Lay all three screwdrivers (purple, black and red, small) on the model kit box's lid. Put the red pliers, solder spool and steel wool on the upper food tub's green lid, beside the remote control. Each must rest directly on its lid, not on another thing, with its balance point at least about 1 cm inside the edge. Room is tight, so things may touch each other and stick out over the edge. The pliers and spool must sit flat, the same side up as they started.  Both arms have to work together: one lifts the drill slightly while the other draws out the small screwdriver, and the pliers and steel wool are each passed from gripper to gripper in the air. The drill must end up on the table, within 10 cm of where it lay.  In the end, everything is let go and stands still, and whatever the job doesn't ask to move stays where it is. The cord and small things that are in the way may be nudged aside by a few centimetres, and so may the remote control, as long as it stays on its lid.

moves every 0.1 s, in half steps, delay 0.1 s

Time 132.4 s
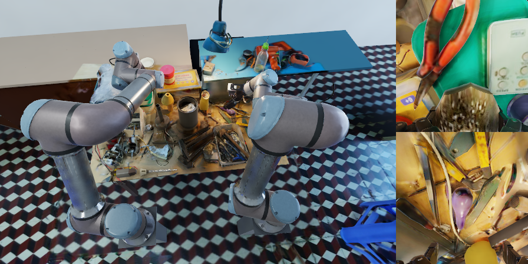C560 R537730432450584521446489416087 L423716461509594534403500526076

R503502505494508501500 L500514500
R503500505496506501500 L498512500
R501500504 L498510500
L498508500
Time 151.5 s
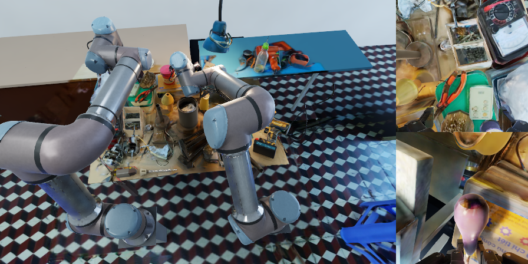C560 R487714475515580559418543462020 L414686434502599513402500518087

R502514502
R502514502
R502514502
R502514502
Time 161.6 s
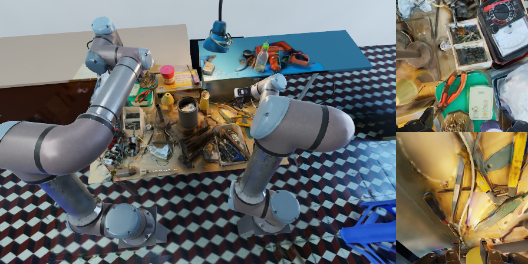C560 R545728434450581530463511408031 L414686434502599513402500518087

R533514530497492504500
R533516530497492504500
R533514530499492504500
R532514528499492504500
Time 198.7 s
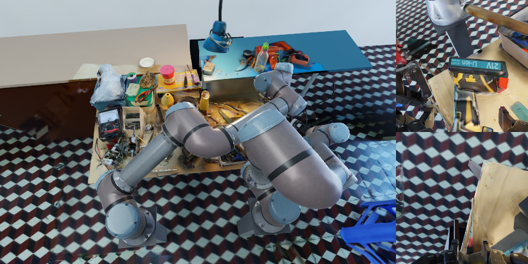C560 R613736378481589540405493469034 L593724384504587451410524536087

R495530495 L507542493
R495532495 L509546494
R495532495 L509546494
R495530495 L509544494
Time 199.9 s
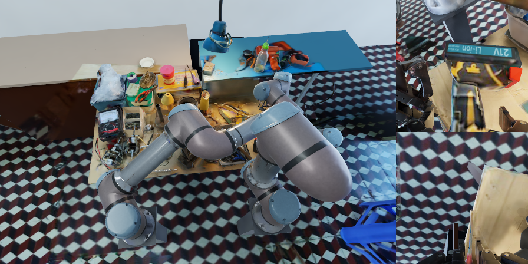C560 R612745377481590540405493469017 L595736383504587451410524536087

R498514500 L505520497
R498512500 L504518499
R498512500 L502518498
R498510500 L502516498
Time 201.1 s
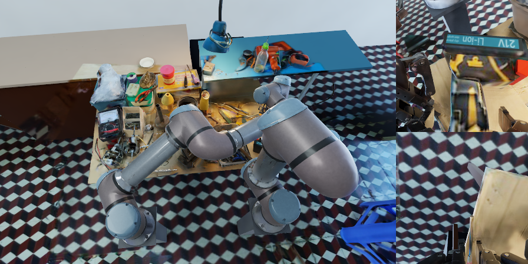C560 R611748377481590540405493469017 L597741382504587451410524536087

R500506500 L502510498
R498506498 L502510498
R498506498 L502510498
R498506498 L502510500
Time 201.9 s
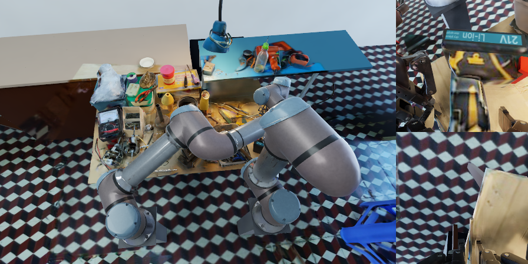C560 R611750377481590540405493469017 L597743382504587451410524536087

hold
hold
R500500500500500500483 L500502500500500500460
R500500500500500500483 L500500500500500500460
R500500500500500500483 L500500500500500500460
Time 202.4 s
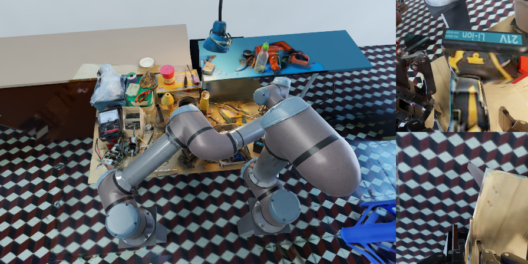C560 R611750377481590540405493469017 L597743382504587451410524536087

hold
L500500500500500500460
L496500501500500502460
L496500501500500502460
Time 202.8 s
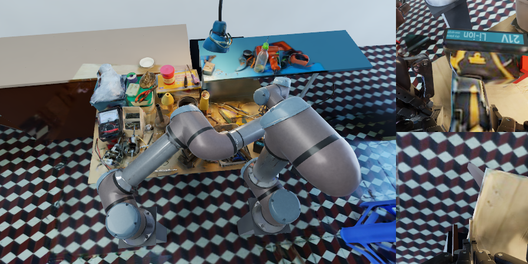C560 R611750377481590540405493469004 L597743382504587451410525536066

L496500501500500502460
hold
hold
hold
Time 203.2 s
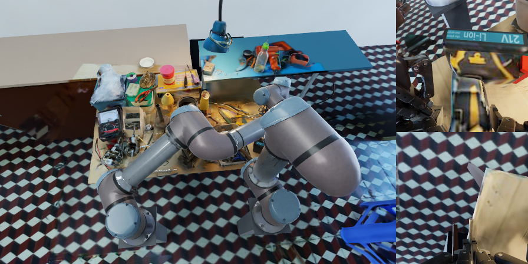C560 R611750377481590540405493469004 L597743382504587451410525536067

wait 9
L498488502
L498478502
L498466502
L500454502
L502450502
L502456502
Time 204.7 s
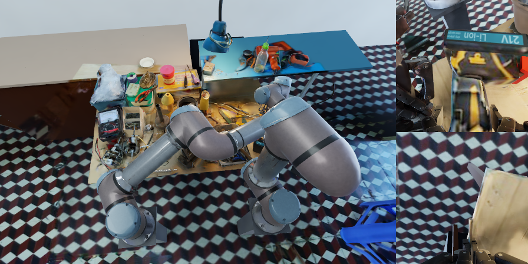C560 R611750377481590540405493469004 L597741382503587450410524536066

L502464502
R502500500 L502470502
R504500499500502500496 L504474503
R516498499500512500496 L504478503
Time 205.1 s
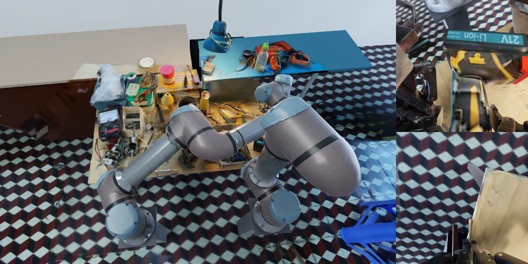C560 R611750377481590540405493469004 L597739382502587450410523536066

R529498499500522500496 L504480503
R539496499500532500496 L504480503
R533498500500530502496 L502482502
R537498498500532502496 L502482502
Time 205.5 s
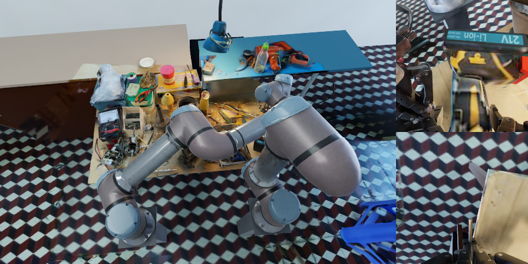C560 R614749377484590541403494476004 L597738382503587450410523536066

R539498499500534500496 L502482502
R543496497500538500496 L502482502
R537496498500532500496 L502482502
R539496499500534500496 L502484502
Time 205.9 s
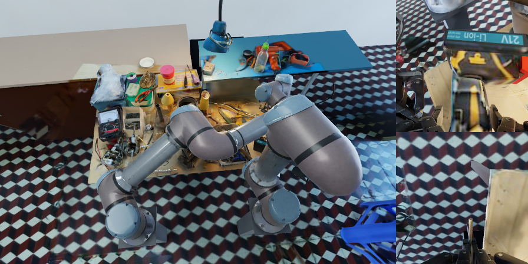C560 R619749377490590543401493490004 L597738382503587450410524536066

R541496499500534500496 L502488502
R543496499500536500496 L502492502
R537498498500532500496 L502496500
R537498498500530500496
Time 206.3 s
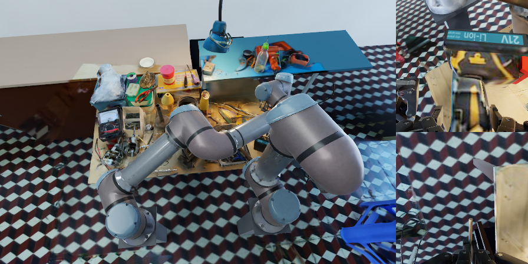C560 R624748377496590544400493504004 L597736382503587451410524536066

R533498498500528500496
R531498497500526500496
R523498498500520500496
R514500498500514500496
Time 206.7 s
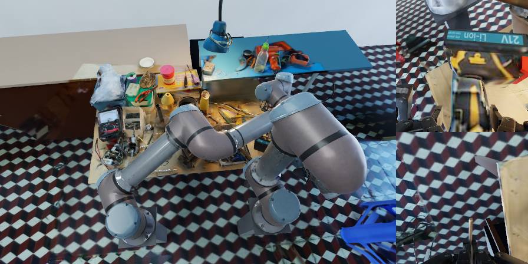C560 R628748377501590544402493516004 L597736382503587451410524536066

R508500499500508500496
R504500499 L500504500
L500510500
L500516500
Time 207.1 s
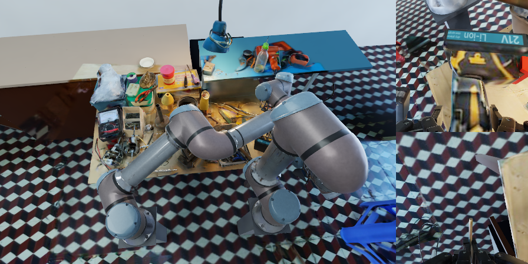C560 R629748377503590544402494520004 L597736382504587451410524536066

L500522500
L498526500
L498528500
L498528500
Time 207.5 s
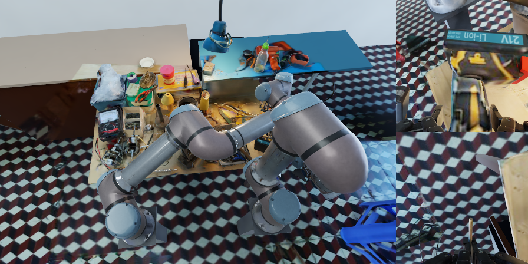C560 R629748377503590544402493521004 L597737382504587451410524536066

L498528500
L498526500
L496524497
L496522497
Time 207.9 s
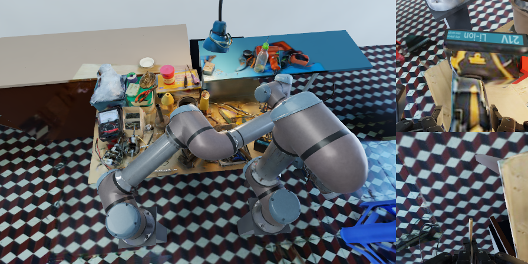C560 R629748376503590544402493521004 L597739382504587451410524536066

L496522497
L498520500
L498518500
L498518500
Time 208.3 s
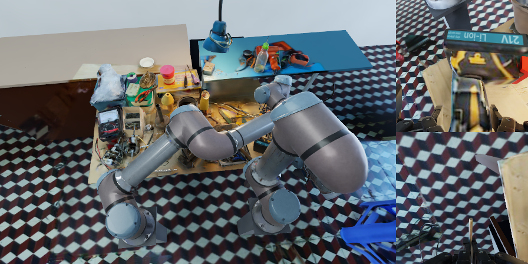C560 R629748376503590544402493521004 L597740382504587451410524536066

L498518500
L498518500
L498518500
L498518500
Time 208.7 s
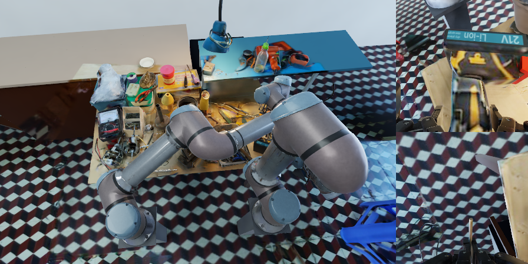C560 R629748376503590544402493521004 L597741382504587451410524536066

L496520497
L496520497
L496520497
L498516500
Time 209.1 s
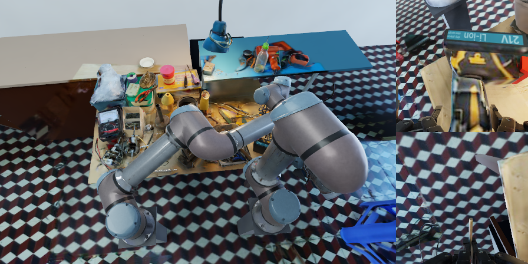C560 R629748376503590544402493521004 L597742382504587451410524536066

L498512500
L498512500
L498512500
L498510500
L498510500
L498510500
L498510500
L498512500
L498512500
L498514500
L498514500
L498512500
L498512500
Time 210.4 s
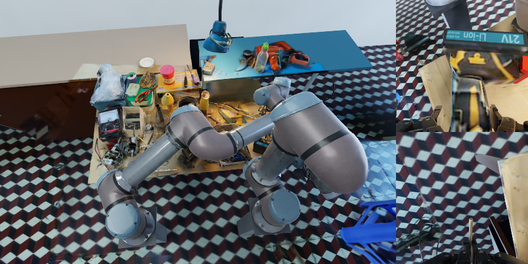C560 R629748376503590544402493521004 L597743382504587451410525536066

L496510499
L496510499
L496510499
L496510499
L496508499
L496508499
L496508499500500500522
L496508499500500500522
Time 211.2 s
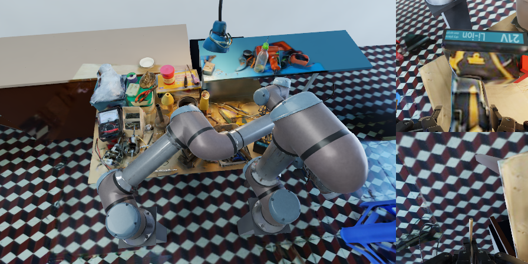C560 R629748376503590544402493521004 L597744382504587451410525536066

L496508499500500502522
L496506501500500502522
L496502501500500502521
L496502501
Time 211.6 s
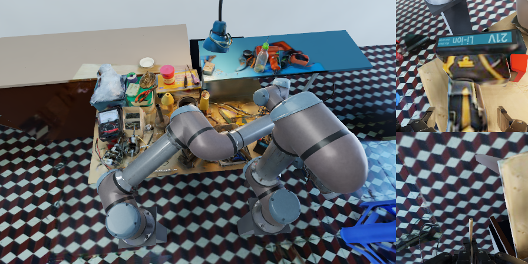C560 R629748376503590544402493521004 L597744382504587451410525536086

L496504501
L496506501
L496506501
L496506499
L496506499
L498506500
L498504500
L485456505
L474408510
L443372510502498502500
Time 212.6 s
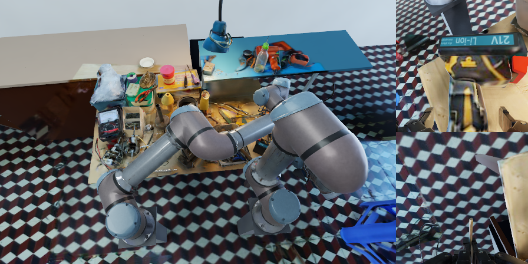C560 R629748376503590544402493521004 L597744382504587451410524536088

L421344510506496503500
L430378506506496503500
L403390499507494505500
L383398496511492508500
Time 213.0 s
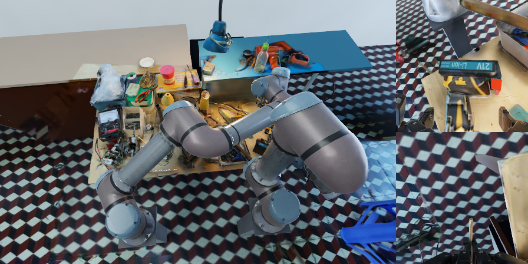C560 R629748376503590544402493521004 L591729383503587452409523536088

L361396492513488508500
L386418492511490508500
L376416490511490508500
L368414491513490508500
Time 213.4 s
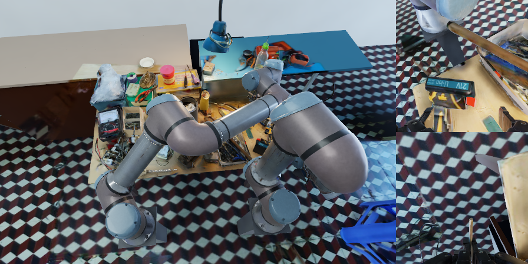C560 R629748376503590544402493521004 L576716383502590456407518533088

L353404490515488509500
L382422491511490508500
L373418492513490508500
L368414491513488508500
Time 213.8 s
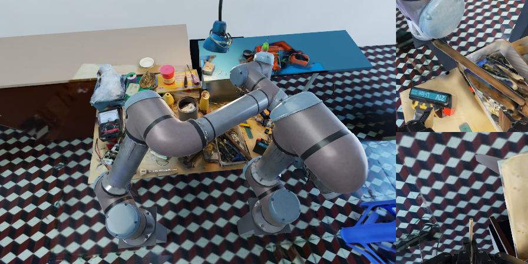C560 R629748376503590544402493521004 L560706382501592461405514530088

L353406490512488510500
L382424491511490508500
L374420490511490508500
L368416489513490508500
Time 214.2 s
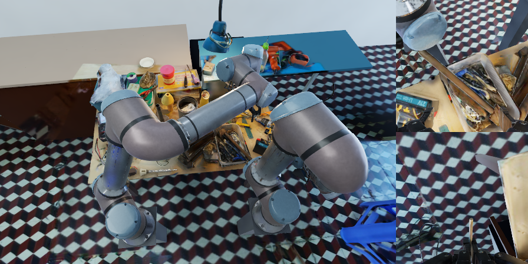C560 R629748376503590544402493521004 L545696381499594465404509526088

L352406488513488508500
L382424491511490508500
L374420490511488506500
L368416491513488506500
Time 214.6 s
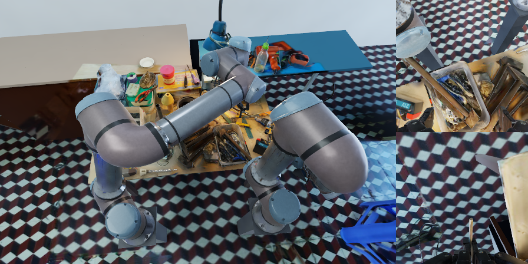C560 R629748376503590544402493521004 L529685380498595470403505522088

L353406490513486506500
L382424491511490504500
L374420490511488504500
L368416489511488504500
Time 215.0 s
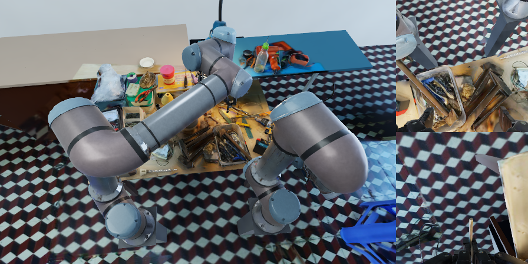C560 R629748376503590544402493521004 L514675379497597475402502517088

L354406488514486502500
L382424491512490502500
L374420490512488502500
L368416489512488502500
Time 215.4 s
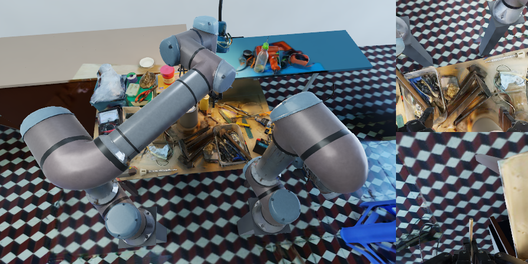C560 R629748376503590544402493521004 L499665378497598479401500512088

L354406488514486500500
L382424489510490500500
L374420490512488500500
L368414489512488500500
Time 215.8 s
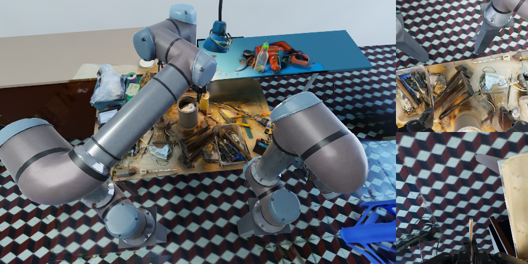C560 R629748376503590544402493521004 L483655377498599484400499507088

L354404488514486500500
L382422491512490500500
L376418490512488500500
L370414489512488500500
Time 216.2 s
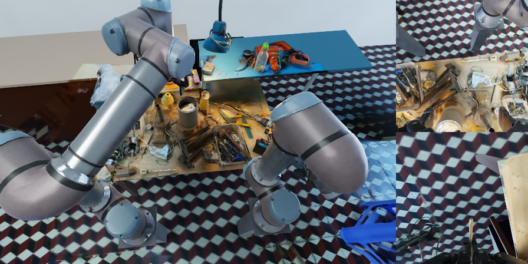C560 R629748376503590544402493521004 L468645376499599489400499502088

L356404489514486498500
L384422490510490500500
L376418490512488500500
L384424490510490500500
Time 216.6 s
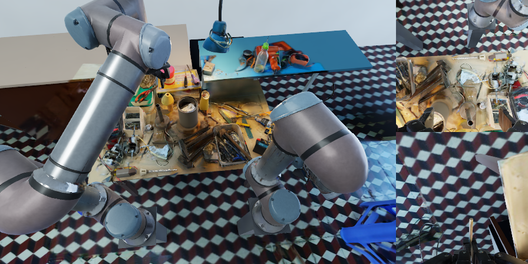C560 R629748376503590544402493521004 L453635375499600494400499497088

L384424490512490500500
L412442493508492499500
L440462494506494499500
L466478496
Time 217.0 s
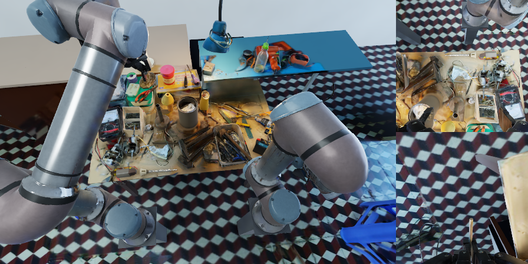C560 R629748376503590544402493521004 L440626374500600498400500493088

L482490497
L490494498
L494496497
L496498497
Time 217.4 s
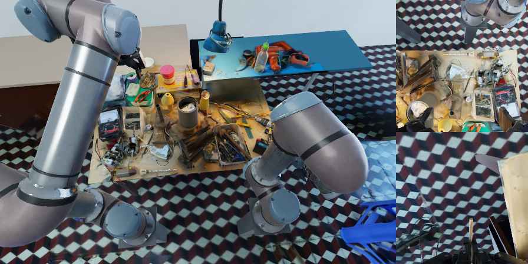C560 R629748376503590544402493521004 L437624374500600499400500491088

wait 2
R499452506
R498402510
R489356518
R480328523
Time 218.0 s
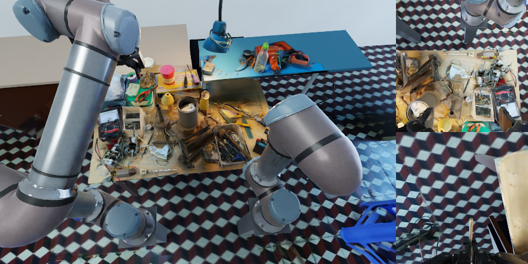C560 R629744377503590544402493521004 L437624374500600500400500491088

R478360519
R451364526500498500496
R427368534502496502496
R396372547
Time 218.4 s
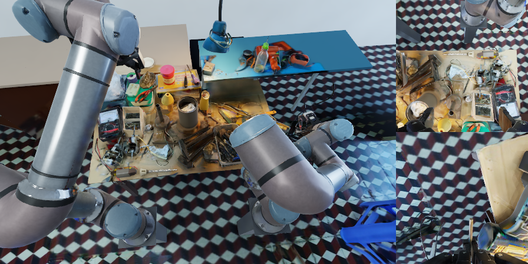C560 R626726380503590544402493520004 L436624373500600500400500491088

R373374555502494502496
R395406542
R386408545
R380410548500496502496
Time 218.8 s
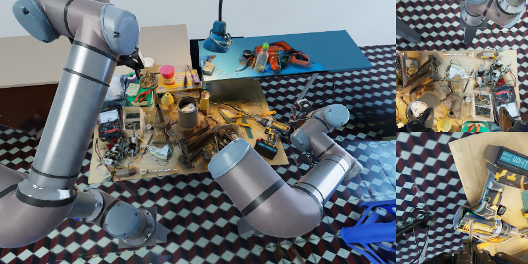C560 R613711386501590544402492518004 L436624373500600500400500491088

R365402553500494502496
R391422544
R384416547
R378412548500496500496
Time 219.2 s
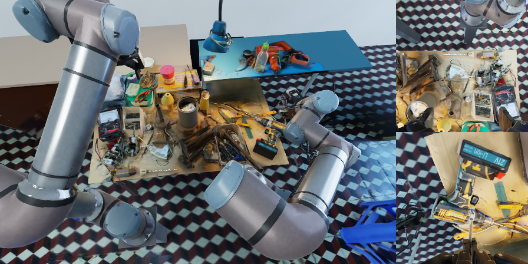C560 R601702391499590544402491516004 L436624373500600500400500491088

R365404553500494502496
R353396559500494502496
R384418547
R382416548
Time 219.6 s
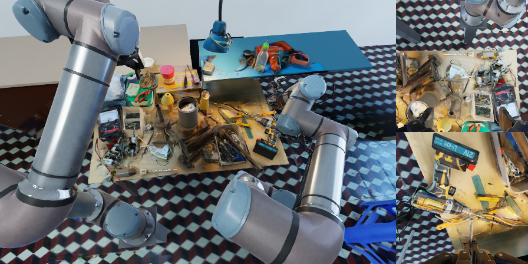C560 R584690398498590544401491514004 L436624373500600500400500491088

R378412550502496502496
R364404555502494502496
R391422544
R402432538
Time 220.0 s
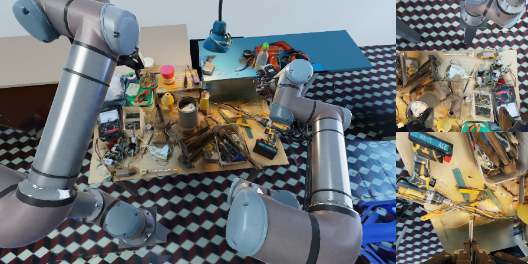C560 R569680404496590544401490512004 L436624373500600500400500491088

R415442534
R428452528
R439462526500498500496
R448470521
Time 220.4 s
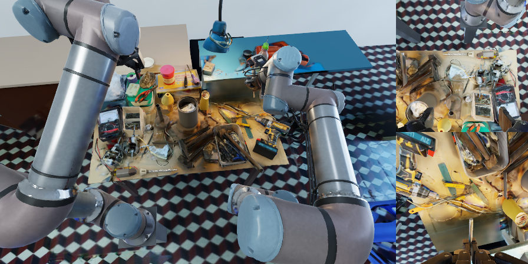C560 R558672408495589544401489510004 L436624373500600500400500491088

R452474520
R456478519
R463480516
R463484516500498500496
